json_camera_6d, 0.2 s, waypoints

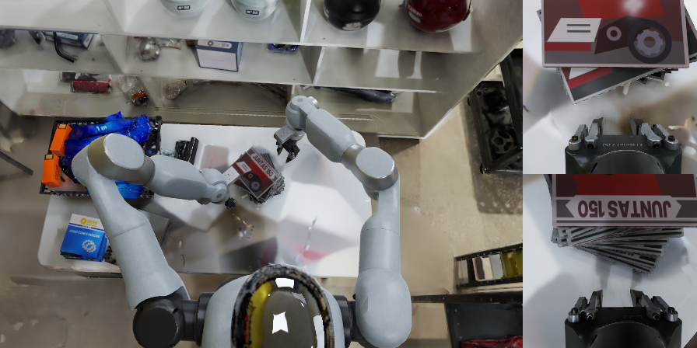R 84 -62 1422, -15 45 88, -65 -71 25, 42. L -114 98 1361, 14 22 97, 66 71 -25, 42. Camera 1333, 1 -34 -94
{"right": {"position": [0.084, -0.062, 1.422], "rotation": [-0.740, 0.539, -0.402, -0.655, -0.713, 0.251], "gripper": 0.042}, "left": {"position": [-0.114, 0.098, 1.361], "rotation": [0.742, -0.669, 0.047, 0.657, 0.711, -0.252], "gripper": 0.042}}

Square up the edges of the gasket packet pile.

{"right": {"position": [0.073, -0.054, 1.419], "rotation": [-0.740, 0.540, -0.401, -0.656, -0.712, 0.250], "gripper": 0.041}, "left": {"position": [-0.105, 0.092, 1.365], "rotation": [0.742, -0.668, 0.053, 0.658, 0.711, -0.249], "gripper": 0.041}}
